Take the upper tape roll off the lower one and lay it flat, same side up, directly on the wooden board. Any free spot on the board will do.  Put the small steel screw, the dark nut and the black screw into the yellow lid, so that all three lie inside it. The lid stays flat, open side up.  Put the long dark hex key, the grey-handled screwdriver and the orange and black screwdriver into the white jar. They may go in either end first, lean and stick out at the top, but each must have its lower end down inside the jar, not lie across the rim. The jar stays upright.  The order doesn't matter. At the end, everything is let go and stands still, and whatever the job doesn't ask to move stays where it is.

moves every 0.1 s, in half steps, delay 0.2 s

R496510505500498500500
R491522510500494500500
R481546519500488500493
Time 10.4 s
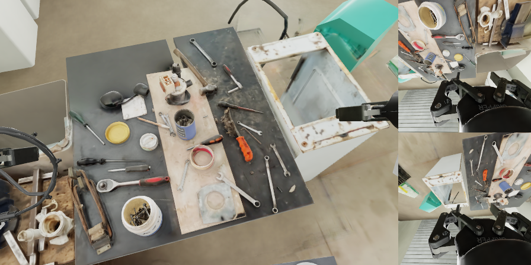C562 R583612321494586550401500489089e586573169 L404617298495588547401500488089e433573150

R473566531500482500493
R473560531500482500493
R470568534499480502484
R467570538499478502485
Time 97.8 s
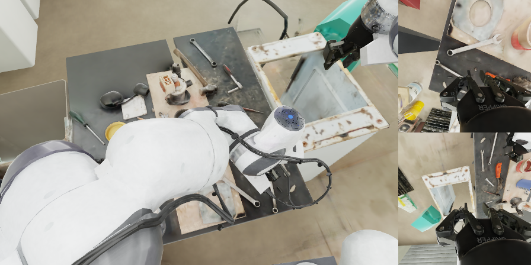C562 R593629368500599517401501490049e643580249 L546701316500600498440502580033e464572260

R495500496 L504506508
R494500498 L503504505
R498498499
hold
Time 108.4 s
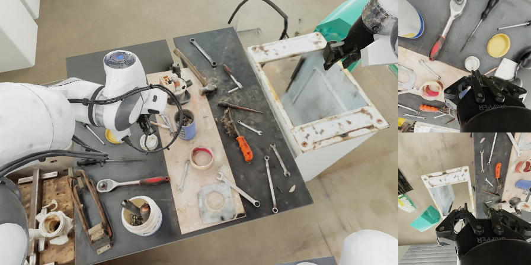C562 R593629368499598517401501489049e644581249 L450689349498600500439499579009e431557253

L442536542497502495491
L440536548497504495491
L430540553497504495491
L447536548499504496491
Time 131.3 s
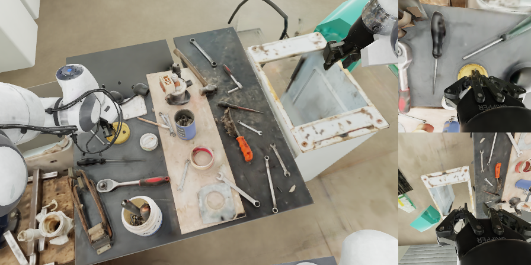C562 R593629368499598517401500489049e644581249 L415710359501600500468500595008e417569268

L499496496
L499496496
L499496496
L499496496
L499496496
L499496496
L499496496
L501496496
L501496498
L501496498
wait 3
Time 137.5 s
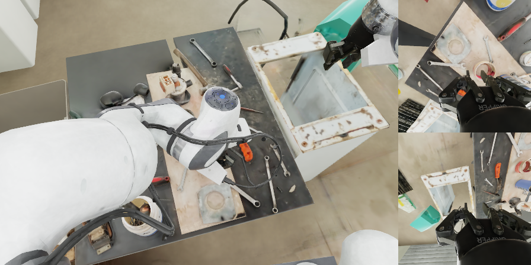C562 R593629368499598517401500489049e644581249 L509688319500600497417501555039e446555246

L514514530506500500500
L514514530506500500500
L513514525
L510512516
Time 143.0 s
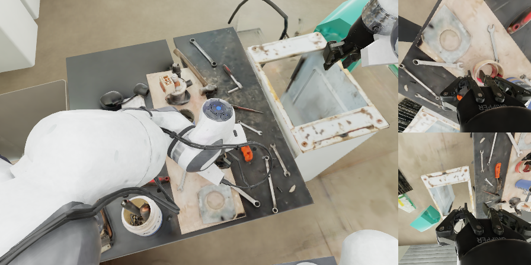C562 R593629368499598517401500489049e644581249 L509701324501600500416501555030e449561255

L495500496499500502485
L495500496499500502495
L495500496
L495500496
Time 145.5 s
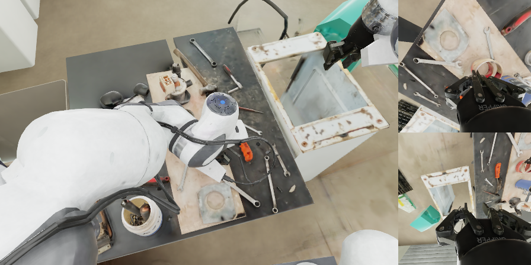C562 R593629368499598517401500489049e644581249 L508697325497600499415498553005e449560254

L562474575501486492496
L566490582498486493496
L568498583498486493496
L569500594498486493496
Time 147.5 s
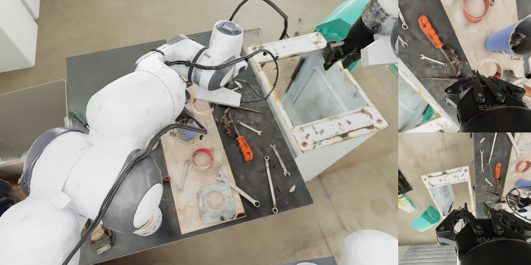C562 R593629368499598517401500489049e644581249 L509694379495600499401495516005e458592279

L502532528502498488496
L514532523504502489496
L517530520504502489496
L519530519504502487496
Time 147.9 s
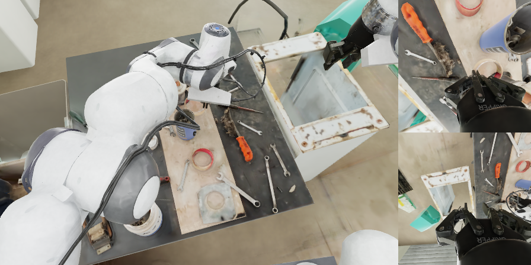C562 R593629368499598517401500489049e644581249 L504698381494600498401495513005e456594281

L519528519504502487496
L517526518504502489496
L518522516504502489496
L518520516504502489496
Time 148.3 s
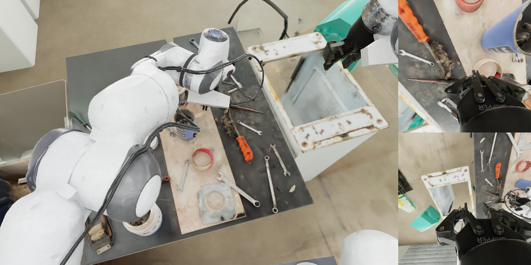C562 R593629368499598517401500489049e644581249 L504703381495600498401495513005e456596282

L518518516504502489496
L518518514504502489496
L518516514504502489496
L518514516504502489496
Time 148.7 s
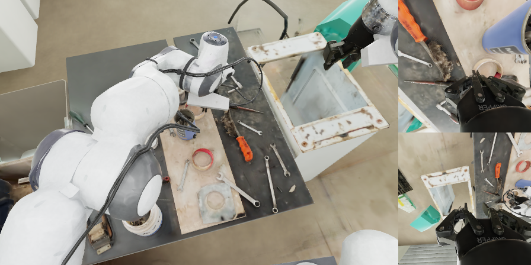C562 R593629368499598517401500489049e644581249 L504706381495600498401495513005e456598282

L516510516504502489496
L518506516504502489496
L518502516504502489496
L518502516504502489496
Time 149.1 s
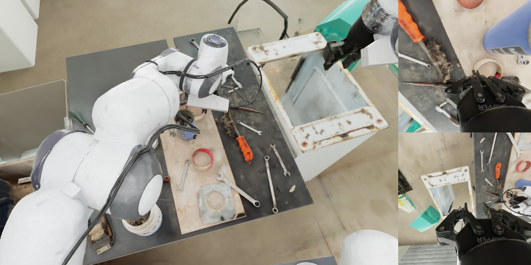C562 R593629368499598517401500489049e644581249 L504707381495600498401495513005e456598282

L518502516504502489496
L515502513503504490496
L510504509502504492496
L504502506
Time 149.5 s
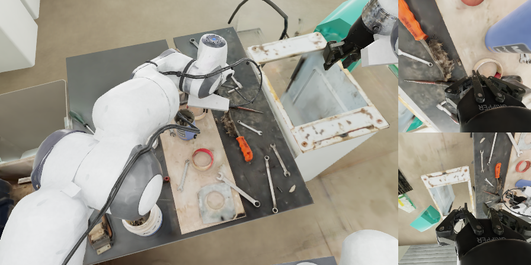C562 R593629368499598517401501489049e644581249 L505707382498600499401498513005e456598283

L503502503
L503502503
hold
hold
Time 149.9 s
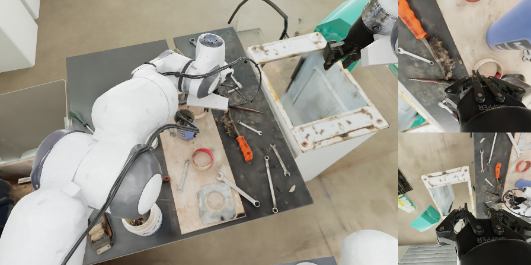C562 R593629368499598517401501489049e644581249 L506707383500600500401500514005e456599283

L503502499500500500524
L503502499500500500524
L503502499500500500524
L501500496497500501513
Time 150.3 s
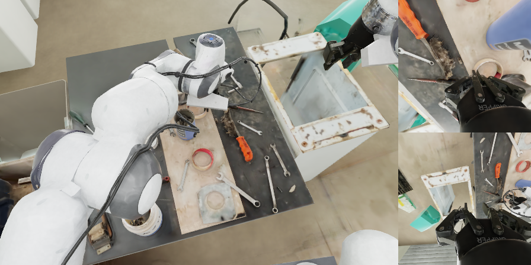C562 R593629368499598517401501489049e644581249 L506707383500600500401500514015e456599283

L499488496
L499478497
L500462494497498501500
L503448490
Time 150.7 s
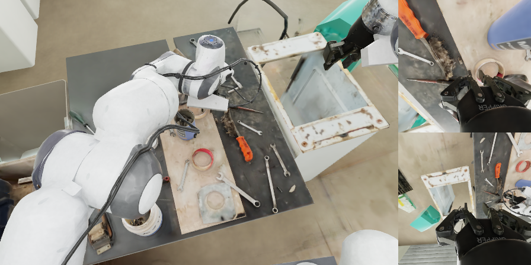C562 R593629368499598517401501489049e644581249 L506708383500600500401500515028e456599283

L516434469497492501500
L527426448497486503500
L537434424497480503500
L543446407496476505500
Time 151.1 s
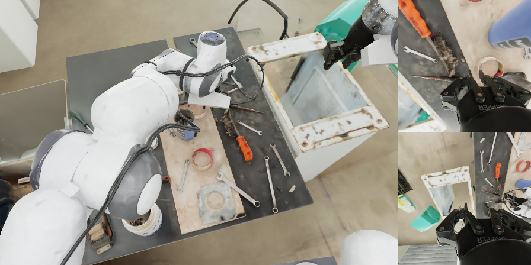C562 R593629368499598517401501489049e644581249 L509703383502600501401502513028e457596281

L540456402496476507500
L540464402496474505500
L539468405498474506500
L536470407499474504500
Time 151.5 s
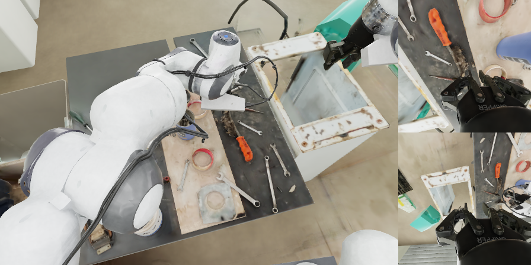C562 R593629368499598517401501489049e644581249 L519697372502600500400502504028e459589277

L536470409501474504500
L536470409501472504500
L536470409501472504500
L536472409501472504495
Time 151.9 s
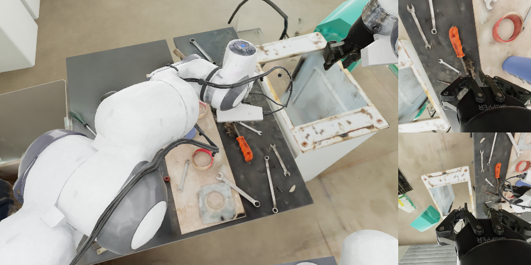C562 R593629368499598517401501489049e644581249 L528695360502600499400502493028e462583271

L537474411501472504495
L535476412503472505500
L536478415503472505500
L536480415503472505500
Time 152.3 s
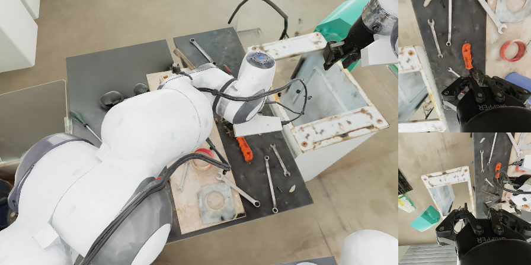C562 R593629368499598517401501489049e644581249 L537693348502600498402502481023e465579266

L536480415503474505500
L536482415503474505500
L536482415501472504500
L535484417501472503500
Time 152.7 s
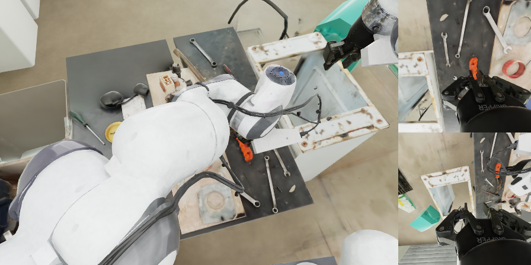C562 R593629368499598517401501489049e644581249 L545693338501600499404501472023e468576262

L535486419503472503500
L535488419503472503500
L535488419503472505500
L537490419503472505500
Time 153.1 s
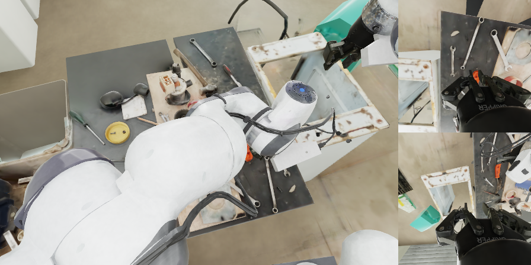C562 R593629368499598517401501489049e644581249 L555693324501600498408501460023e472575257

L538492422503472503500
L535492425503474503500
L528502433503476503500
L520508445501480503500
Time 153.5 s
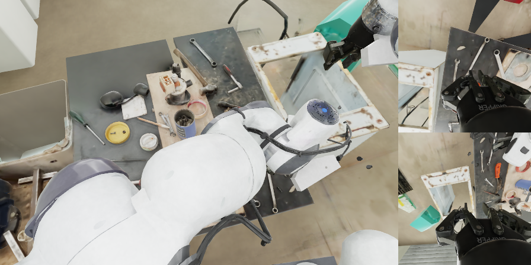C562 R593629368499598517401501489049e644581249 L564694312501600499413500450023e475575252

L514512458501482503500
L507510473501484503500
L501516484503486503500
L499520491503490503500
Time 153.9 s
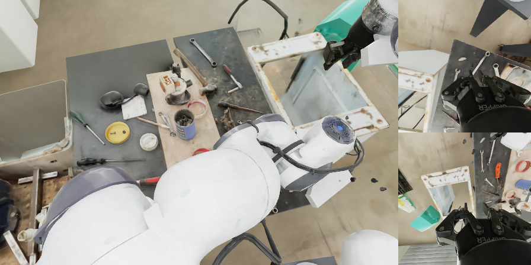C562 R593629368499598517401501489049e644581249 L568695304501600498417500444023e478575250

L498522493503492503500
L497522495503492503500
L497518495503492503500
L497516497503492503500
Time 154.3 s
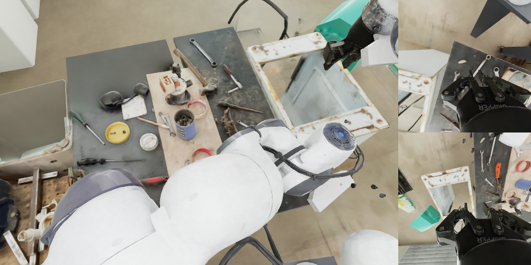C562 R593629368499598517401501489049e644581249 L569698303501600498418500443023e479576250

L496516499503494503500
L496512501503494503500
L495508503503494503500
L495504503503494503500
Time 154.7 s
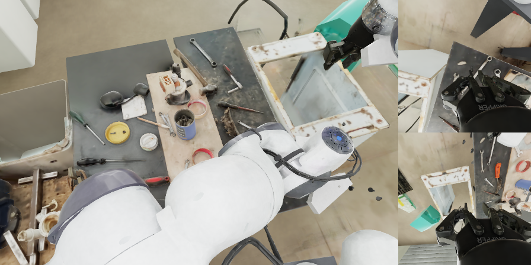C562 R593629368499598517401501489049e644581249 L569701302501600498418499442023e480577250

L496500501504494501500
L497498501504494501500
L496498501503494503500
L494498498
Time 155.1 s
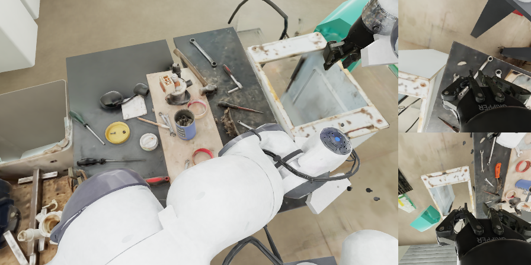C562 R593629368499598517401501489049e644581249 L569702302501600499419500442023e480577250

L496498499
L496498499
L496496499
L496496501
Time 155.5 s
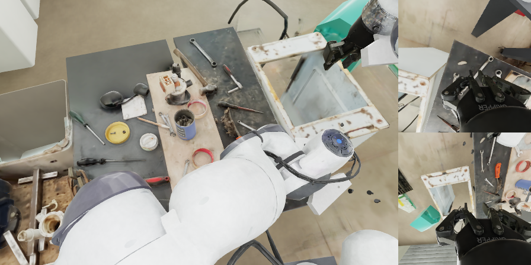C562 R593629368499598517401501489049e644581249 L569702302500600500420500440023e481577249

L496496501
L496496499
L496496499
L496496499
L496496499
L498496499
L498496499
L498496499
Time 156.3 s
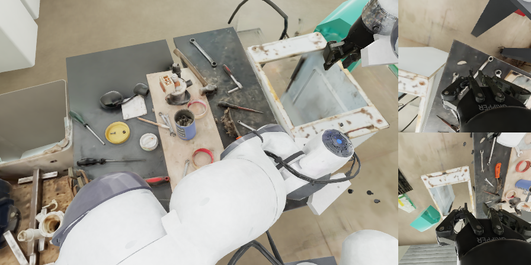C562 R593629368499598517401501489049e644581249 L569702302499600500420499440023e481577249

hold
hold
hold
hold
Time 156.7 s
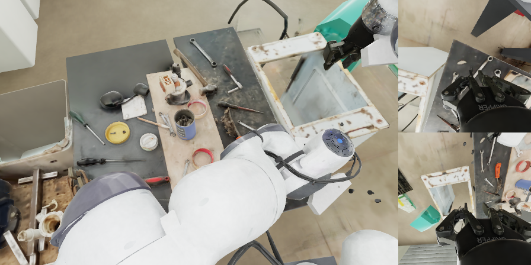C562 R593629368499598517401501489049e644581249 L569701302499600500420499440023e481577249

hold
L503506499
L507510498500504500500
L509514497
L511520497
L513526498
L513528500501506498500
L513532500
L514534502
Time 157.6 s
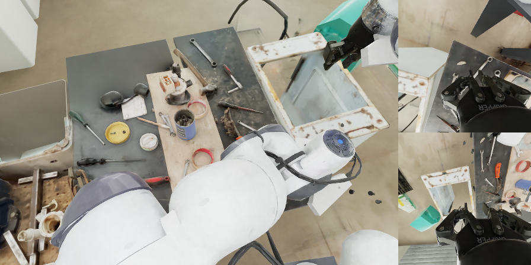C562 R593629368499598517401501489049e644581249 L569702302499600499420499440023e481577249

L515534505
L517534507
L517536507
L517534507503504497500
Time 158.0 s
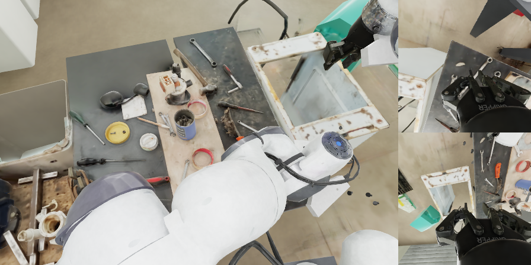C562 R593629368499598517401501489049e644581249 L568704301498600499420498440023e482578249

L518536508503504497500
L518536508503504497500
L518534510503504497500
L520536511503504497500
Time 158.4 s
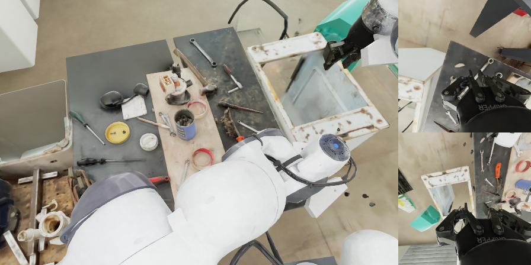C562 R593629368499598517401501489049e644581249 L568707301498600498420497440023e482580250

L520536511503504497500
L522534511504504495500
L521532513504504495500
L521532513504504495500
